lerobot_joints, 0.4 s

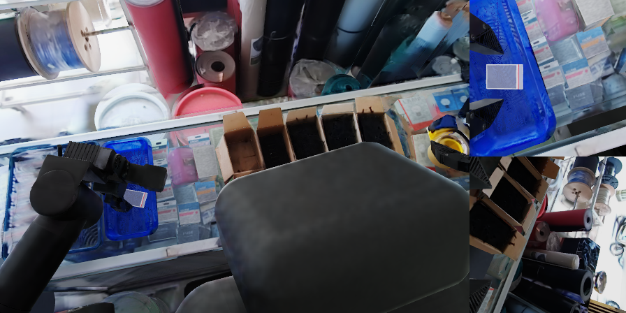R joints 34 -8 -59 -139 -3 40 74, 267 -447 242, 75 29 -60, 38 -92 3, 103. L joints -9 52 -30 -116 -44 15 -88, 341 274 60, 0 1 -100, -91 40 1, 59. Camera 62 67 902, 35 -8 -93, -23 -97 0
{"right_j1.pos": 34.5, "right_j2.pos": -8.1, "right_j3.pos": -59.1, "right_j4.pos": -138.9, "right_j5.pos": -3.4, "right_j6.pos": 39.8, "right_j7.pos": 73.9, "right_grip.pos": 100, "left_j1.pos": -9.2, "left_j2.pos": 51.8, "left_j3.pos": -30.1, "left_j4.pos": -115.6, "left_j5.pos": -43.8, "left_j6.pos": 14.7, "left_j7.pos": -88.1, "left_grip.pos": 57}

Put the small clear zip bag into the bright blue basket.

{"right_j1.pos": 34.5, "right_j2.pos": -8.1, "right_j3.pos": -59.1, "right_j4.pos": -138.9, "right_j5.pos": -3.4, "right_j6.pos": 39.8, "right_j7.pos": 73.9, "right_grip.pos": 100, "left_j1.pos": -11.8, "left_j2.pos": 55.1, "left_j3.pos": -32.3, "left_j4.pos": -118.6, "left_j5.pos": -40.9, "left_j6.pos": 17.8, "left_j7.pos": -88.2, "left_grip.pos": 58}
